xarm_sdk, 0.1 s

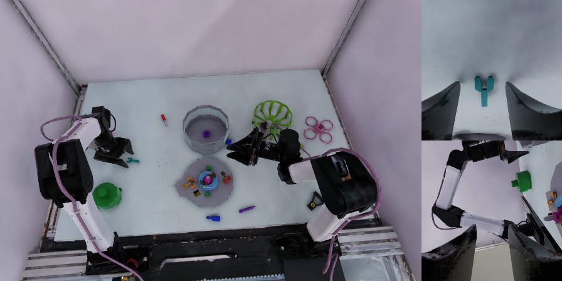R 301 -81 153, 38 92 -11, -23 -2 -97, 33. L 362 314 18, 0 1 -100, 96 -28 0, 51. Camera -91 5 923, 49 -2 -87, -7 -100 -1
right.set_servo_cartesian([301.0, -80.9, 152.9, -96.6, 11.5, -24.1])
right.set_gripper_position(336)
left.set_servo_cartesian([362.5, 313.8, 17.9, -179.9, -0.3, 73.7])
left.set_gripper_position(517)

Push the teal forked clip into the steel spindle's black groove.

right.set_servo_cartesian([301.0, -80.9, 152.8, -96.6, 11.4, -24.1])
right.set_gripper_position(334)
left.set_servo_cartesian([360.9, 312.9, 13.8, -180.1, -0.3, 74.3])
left.set_gripper_position(528)
